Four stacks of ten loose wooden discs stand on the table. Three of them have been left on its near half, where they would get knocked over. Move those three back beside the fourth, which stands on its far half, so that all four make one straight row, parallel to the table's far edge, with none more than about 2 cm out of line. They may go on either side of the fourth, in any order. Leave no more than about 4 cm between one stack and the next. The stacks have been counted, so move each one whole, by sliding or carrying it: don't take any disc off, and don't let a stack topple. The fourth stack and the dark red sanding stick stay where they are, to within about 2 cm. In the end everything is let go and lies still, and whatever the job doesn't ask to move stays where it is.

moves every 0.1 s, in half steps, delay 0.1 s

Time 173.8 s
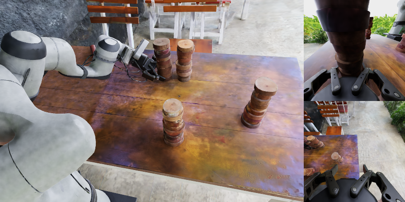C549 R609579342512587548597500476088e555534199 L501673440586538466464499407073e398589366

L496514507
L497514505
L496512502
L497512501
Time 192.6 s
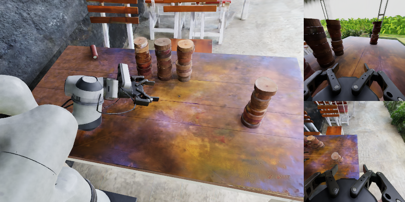C549 R609579342512587548597500476088e555534199 L490664407591537518518501402088e360580328

L647496414496528507500
L648496420495530504500
L648496427496530502500
L646502435496528502500
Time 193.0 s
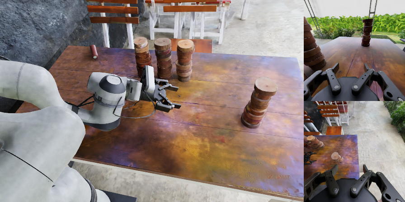C549 R609579342512587548597500476088e555534199 L515665394592540502502502400088e372580345

L640508445497528501500
L633512448496526500500
L617514455496524500500
L603514458496522500500
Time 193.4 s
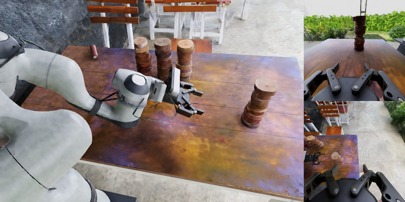C549 R609579342512587548597500476088e555534199 L537667386590541489487502401088e387582359

L581514463496520500500
L564516464496520500500
L542514470494516499500
L525512475494514501500
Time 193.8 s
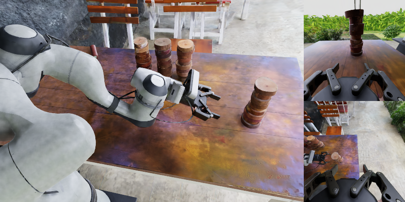C549 R609579342512587548597500476088e555534199 L551669382589541481478502402088e399585366

L510506480494510501500
L502502482496508500500
L496498483496506500500
L494498482496506500500
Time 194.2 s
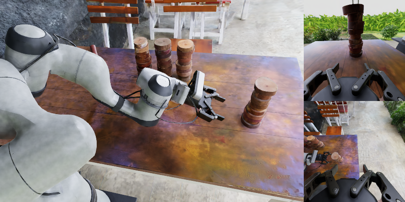C549 R609579342512587548597500476088e555534199 L555671381589541478475502403088e403587368

L493496481496506500500
L492496483496506500500
L492496483497506501500
L492496483497506501500
L492496486
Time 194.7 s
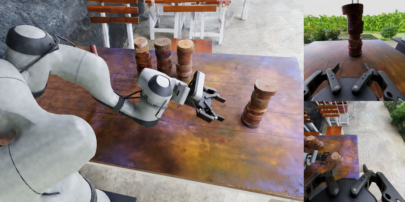C549 R609579342512587548597500476088e555534199 L555671380588541477474501403088e403587368

L492494490
L493494496
L493494496
L495496497
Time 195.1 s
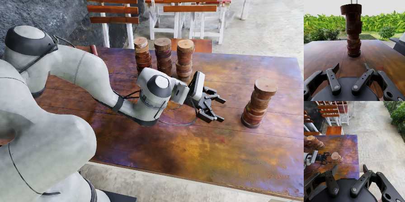C549 R609579342512587548597500476088e555534199 L554671379588541475473500404088e402587368

L499496494
L499496494
L500498496
hold
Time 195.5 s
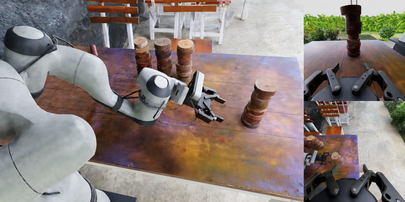C549 R609579342512587548597500476088e555534199 L554671379588540475473500404088e402587368

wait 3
L502498501
hold
L511500497
L519500495
L537502490
L554506484
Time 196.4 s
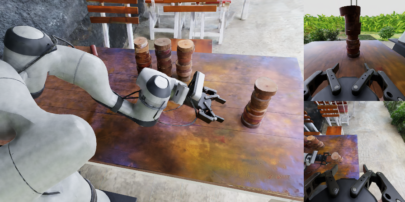C549 R609579342512587548597500476088e555534199 L555670378588540475473500404088e403587368

L572510478
L586514478
L594516480
L597520487
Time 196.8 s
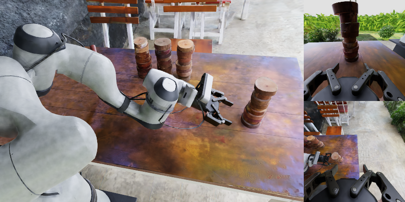C549 R609579342512587548597500476088e555534199 L562670374587541474472501404088e409588370

L596520493
L586520497
L566518503
L556518504
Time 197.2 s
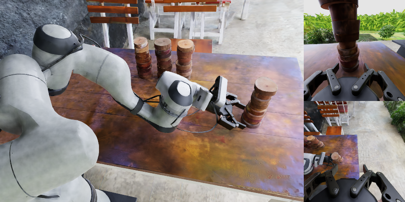C549 R609579342512587548597500476088e555534199 L573671370587542474471501404088e419590372

L548518506
L542516507
L538518507
L536518506
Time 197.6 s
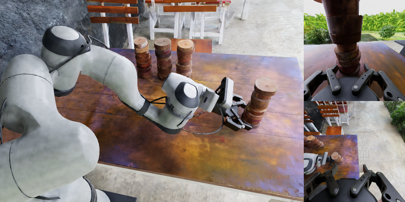C549 R609579342512587548597500476088e555534199 L577672369587542474471501404088e423592373

L531518507
L528516508
L525514509497496498460
L521512508498496499460
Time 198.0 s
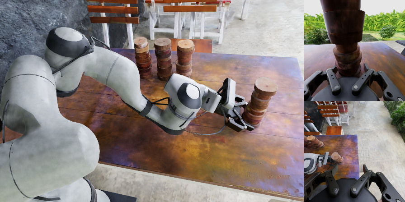C549 R609579342512587548597500476088e555534199 L579673369587541474471501404087e425593373

L521512508498496499460
L520512503498498499460
L520512503498498499460
L520512503498498499460
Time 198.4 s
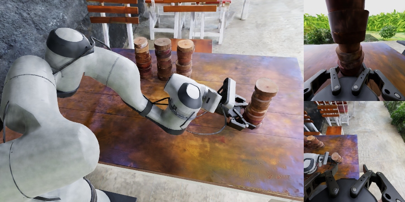C549 R609579342512587548597500476088e555534199 L580673370588541475472501404075e425594373

L517512503
L511512502
L505512503
L501512503
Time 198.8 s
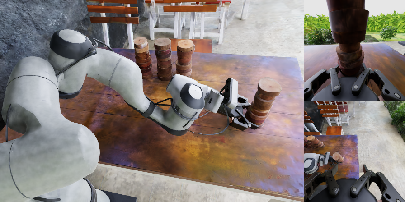C549 R609579342512587548597500476088e555534199 L582673370588540475473500404075e427595373

L498506503
L496500502
L496494502
L496490502
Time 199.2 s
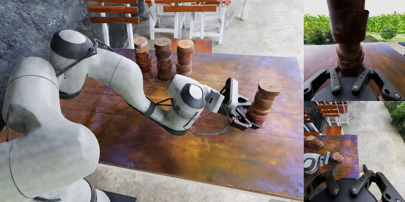C549 R609579342512587548597500476088e555534199 L582673370588540475473500404075e427596373

L496490502
L496490502
L496492502
L496492502
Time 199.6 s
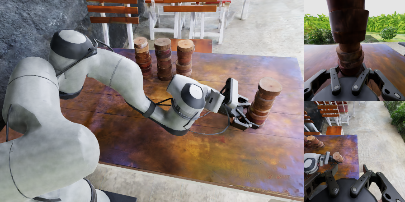C549 R609579342512587548597500476088e555534199 L582673370588540475473499404075e427596373

L496492502
L496492502
L494492501
L494492501
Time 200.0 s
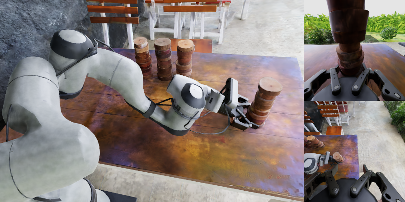C549 R609579342512587548597500476088e555534199 L582673370588540476474499404075e427595373

L496492500
L498492496
L499492494
L498494492
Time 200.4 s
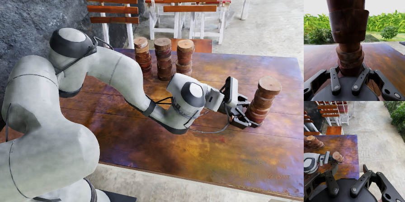C549 R609579342512587548597500476088e555534199 L582673371588541476474501404075e427594373

L498496492
L498496492
L497496493
L498496496
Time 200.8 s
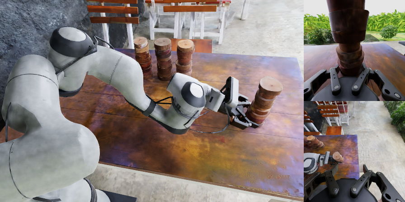C549 R609579342512587548597500476088e555534199 L582672370588541476473501404075e428594373

L498496499
L497498501
L496494502
L495490504
L490490505
L487492506
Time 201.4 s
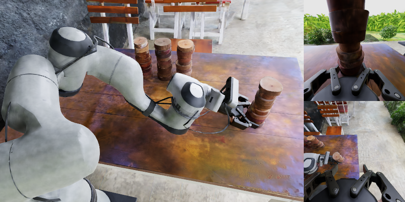C549 R609579342512587548597500476088e555534199 L582672370588541476473501404075e427593373

L476494509
L465494511
L448496515497498501490
L434498520
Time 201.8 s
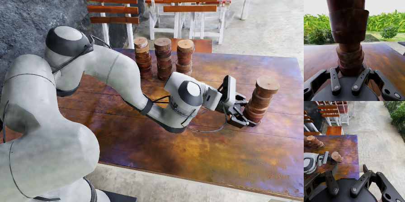C549 R609579342512587548597500476088e555534199 L579671372588541476474501403075e424592373

L420500523498498499490
L410502524
L403502525501498498490
L398500524
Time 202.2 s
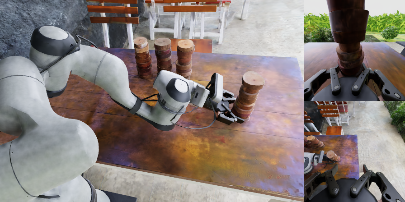C549 R609579342512587548597500476088e555534199 L570671376589541478476499403075e416591372

L398500522
L398498522503500499490
L399500523
L401500524
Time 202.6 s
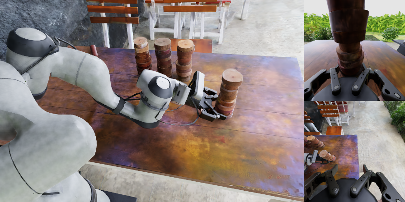C549 R609579342512587548597500476088e555534199 L555671381589540480478498402075e403589368

L402500522504500500490
L401500524
L401502524
L401502524504500500490
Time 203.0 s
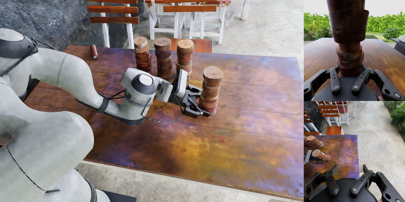C549 R609579342512587548597500476088e555534199 L539671386590540481481498402075e390585361

L400502525
L400502525
L401502524504502500490
L402504526
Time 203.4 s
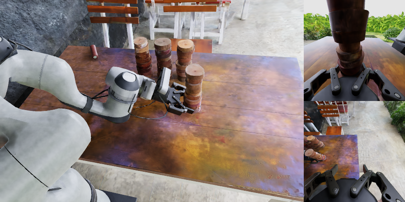C549 R609579342512587548597500476088e555534199 L524671391590540483483497402075e381581354

L402506526506500501490
L402506529506500501490
L401508531
L400508533
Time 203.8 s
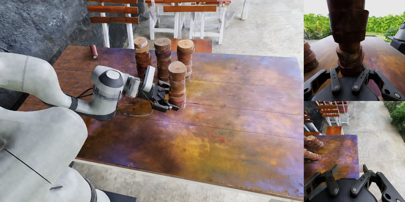C549 R609579342512587548597500476088e555534199 L510670395590540485485498401075e373577347

L400510537504502500490
L398512543
L401512547506500501490
L401514547
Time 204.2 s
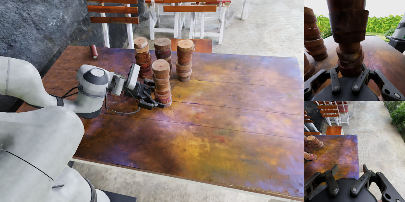C549 R609579342512587548597500476088e555534199 L495669400591539486486498401075e368574339

L402514548
L401516550503502502490e478518470
L400516551e481522474
L400516556503500502490
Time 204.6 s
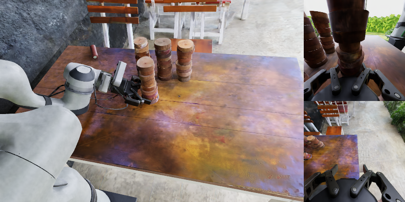C549 R609579342512587548597500476088e555534199 L481669406591540488487499401075e365573334

L401516559
L404516561501498503490
L407518563
L410518567502500501490
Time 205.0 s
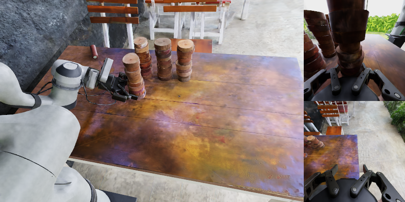C549 R609579342512587548597500476088e555534199 L467669413591540490489500401075e363573331

L413520573500500500490e498548511
L417522578
L428524587500498500490
L440528594
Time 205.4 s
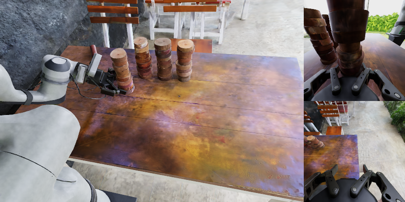C549 R609579342512587548597500476088e555534199 L455668422591541491490500400075e363574332

L459530601
L473530605
L492532605497498498490
L503532603
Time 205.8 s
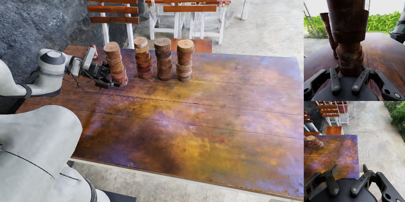C549 R609579342512587548597500476088e555534199 L448667434591541493491502400075e366578337

L513532593
L521530584494498499490
L520528571494498499490
L517524560494498499490
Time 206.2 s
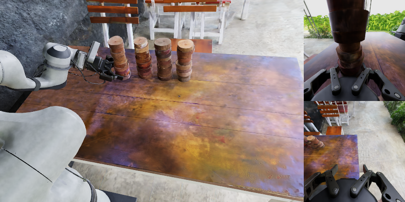C549 R609579342512587548597500476088e555534199 L451668446591542493491502400075e371582345

L512524545495498497490
L504524535495498497490e529530529
L499528525495496497490e525528525
L495532520495496497490
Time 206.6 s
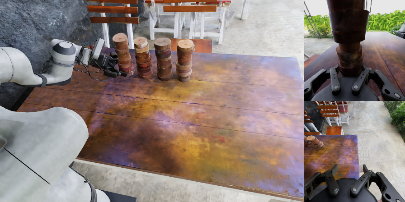C549 R609579342512587548597500476088e555534199 L454669451591542493491502400075e375585350

L493536515
L492536514
L493532515
L496528514
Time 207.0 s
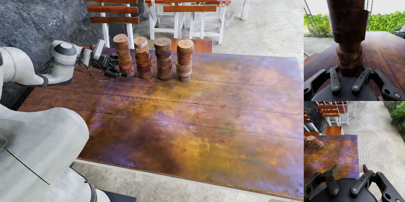C549 R609579342512587548597500476088e555534199 L454671451590542493492500400075e376585351

L496524514
L496522514
L494522513
L494522513
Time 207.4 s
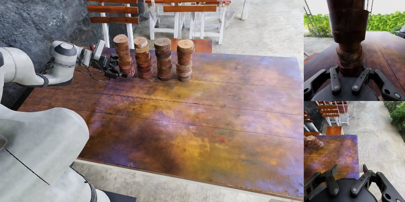C549 R609579342512587548597500476088e555534199 L454671451590542493492500400075e377585351

L494520513
L494514513
L493508512
L492510509
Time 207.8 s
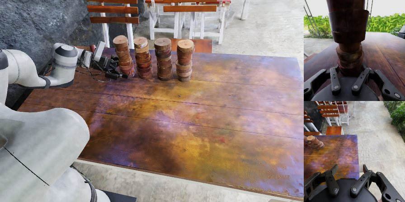C549 R609579342512587548597500476088e555534199 L454673452592539492491500400075e378588352

L493510507
L493510503
L494510501
L496510500
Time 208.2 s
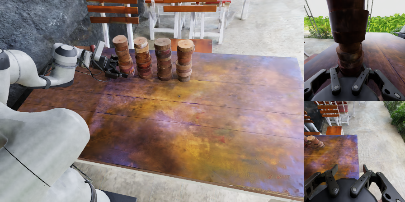C549 R609579342512587548597500476088e555534199 L454673453592539493492500400075e378589352

L496510500
L496508500500500504514
L496508500500500504513
L493508500500500504513
L491508499500500504508
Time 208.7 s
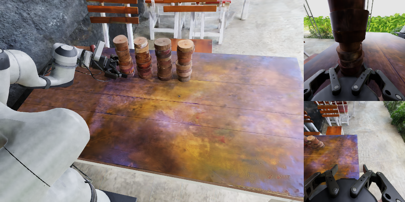C549 R609579342512587548597500476088e555534199 L454673453592539493492500400084e378589352

L485500498
L476494497e503484502
L452482498e498482499
L430470495
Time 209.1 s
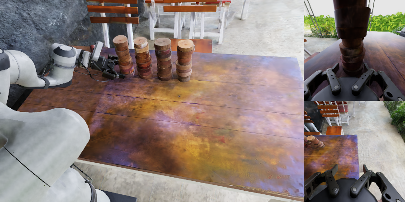C549 R609579342512587548597500476088e555534199 L451674454591540494494500400088e378589352

L412448495
L397430495
L399418492501506498500
L406412492
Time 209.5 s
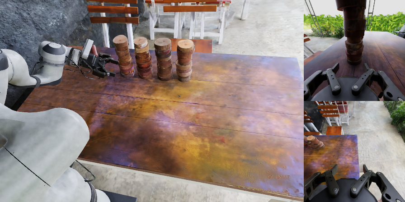C549 R609579342512587548597500476088e555534199 L438671456591541495495500400088e377588351

L428416491499506497500
L449420492499506497500
L471430494499504497500
L484440492
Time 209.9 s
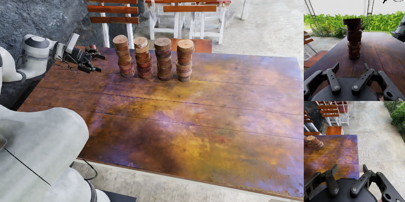C549 R609579342512587548597500476088e555534199 L425663456591542494494500400088e376585350

L496452491499504494500
L500460488497504493500
L503466488497504493500
L505468489496502495500
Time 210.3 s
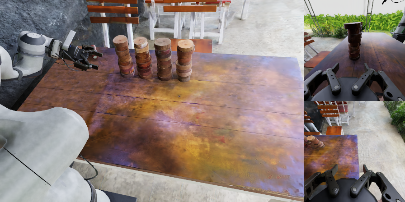C549 R609579342512587548597500476088e555534199 L422659457590543494493501400088e376584350

L506470490496502495500
L509470489496502495500
L506474490
L502480492
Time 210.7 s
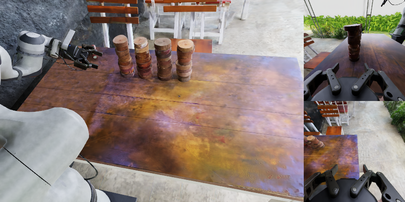C549 R609579342512587548597500476088e555534199 L423657457591541494493501400088e376584350

L501488494
L501496494
L501500494
L504504493
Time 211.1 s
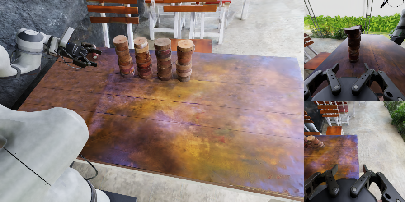C549 R609579342512587548597500476088e555534199 L423655456591541493492500400088e376582350

L503504495
L501502498
L500502500
hold
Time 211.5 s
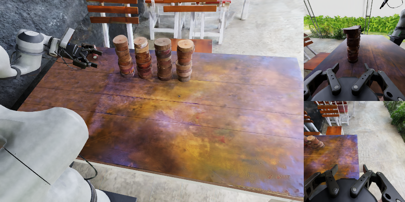C549 R609579342512587548597500476088e555534199 L423655455591540492492499400088e375582349

L500500504
L500500504
L500502504
L501502503
hold
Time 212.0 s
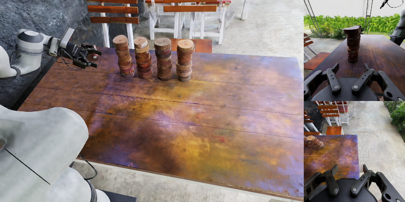C549 R609579342512587548597500476088e555534199 L423655455591540493492499400088e375582349

hold
hold
hold
hold
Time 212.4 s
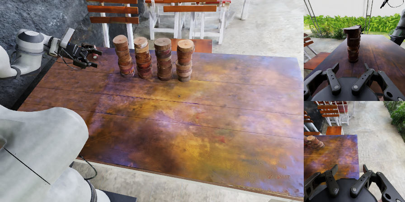C549 R609579342512587548597500476088e555534199 L423655455591540493492499400088e375582349

hold
hold
hold
hold
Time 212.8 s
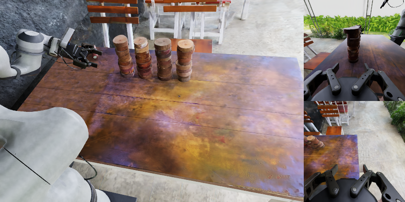C549 R609579342512587548597500476088e555534199 L423655455591540493492499400088e375582349

hold
hold
hold
hold
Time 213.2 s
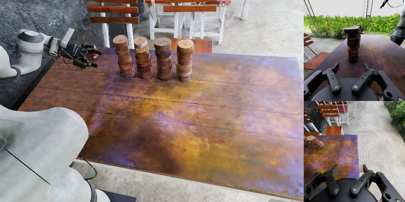C549 R609579342512587548597500476088e555534199 L423655455591540493492499400088e375582349

hold
hold
hold
hold
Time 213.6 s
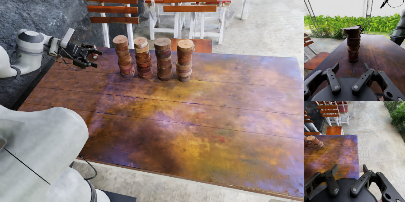C549 R609579342512587548597500476088e555534199 L423655455591540493492499400088e375582349

done
